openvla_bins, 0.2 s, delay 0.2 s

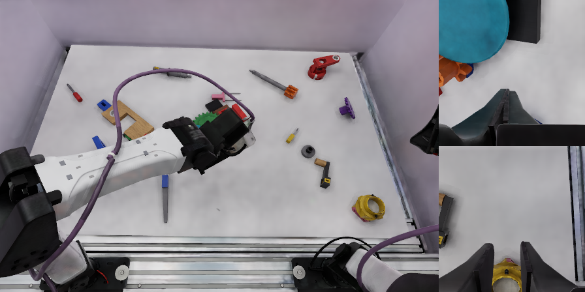R 438 -17 538, 3 -31 95, 100 7 -1, 18. L -51 25 665, 6 -2 100, 49 87 -1, 0. Camera 704, 3 -46 -89

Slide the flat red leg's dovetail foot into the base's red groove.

128 128 128 128 128 128 56 142 123 137 137 123 125 0
